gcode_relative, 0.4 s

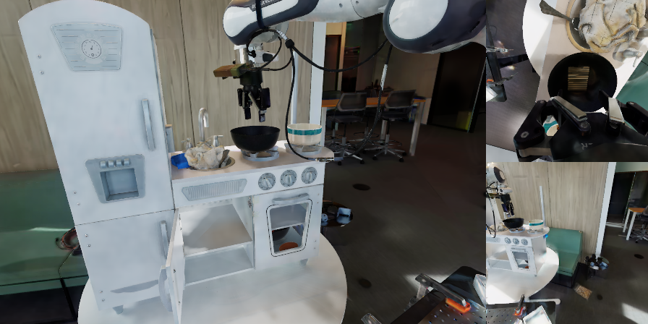R 699 111 395, 1 -9 -100, 100 8 0, 76. Camera -4 536 518, 84 -45 -31, -48 -88 -3

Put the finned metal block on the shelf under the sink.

G91 G1 X-0.1 Y-0.4 Z0.4 A0.0 B0.0 C0.0 S75.6
